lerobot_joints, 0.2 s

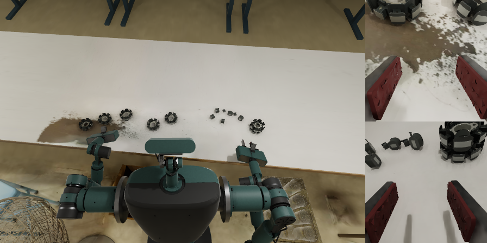R joints 92 -98 68 137 -32 -57 -151, 338 -405 71, 89 -6 -45, -18 -96 -23, 42. L joints -112 -90 118 -148 22 107 -25, 424 412 58, 68 4 -74, 15 -98 9, 44. Camera -111 -43 1155, 48 1 -88, -1 -100 -1
{"right_j1.pos": 91.8, "right_j2.pos": -98.3, "right_j3.pos": 68.1, "right_j4.pos": 136.8, "right_j5.pos": -31.9, "right_j6.pos": -57.0, "right_j7.pos": -150.7, "right_grip.pos": 49, "left_j1.pos": -111.6, "left_j2.pos": -90.1, "left_j3.pos": 118.2, "left_j4.pos": -147.7, "left_j5.pos": 22.2, "left_j6.pos": 106.8, "left_j7.pos": -24.7, "left_grip.pos": 52}

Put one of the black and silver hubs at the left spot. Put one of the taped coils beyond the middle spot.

{"right_j1.pos": 111.7, "right_j2.pos": -103.9, "right_j3.pos": 59.5, "right_j4.pos": 128.6, "right_j5.pos": -40.9, "right_j6.pos": -78.9, "right_j7.pos": -150.0, "right_grip.pos": 46, "left_j1.pos": -131.5, "left_j2.pos": -98.1, "left_j3.pos": 111.7, "left_j4.pos": -128.5, "left_j5.pos": 16.7, "left_j6.pos": 121.7, "left_j7.pos": -35.1, "left_grip.pos": 50}
